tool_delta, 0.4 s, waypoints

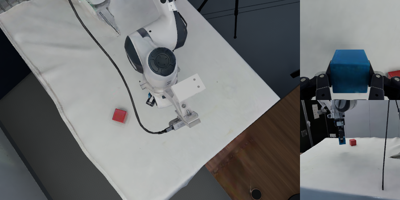R 27 832 193, -1 100 0, -47 -1 -89, 51. Camera 934, 0 98 20, 100 0 0

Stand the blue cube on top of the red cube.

R427610501501500479460
